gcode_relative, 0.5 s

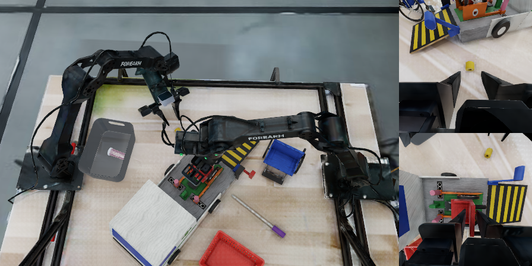R 14 -6 122, 10 14 -98, 80 -60 -1, 20. L 193 114 41, -60 -39 -70, -55 84 1, 37. Camera -309 -5 1013, 42 2 -91, 3 -100 -1

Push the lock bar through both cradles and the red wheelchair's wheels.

T1 G91 G1 X-24.5 Y-24.9 Z54.2 A0.9 B-0.7 C0.3 S19.6
T2 G91 G1 X-20.6 Y-15.2 Z-23.5 A0.6 B0.3 C0.2 S38.4
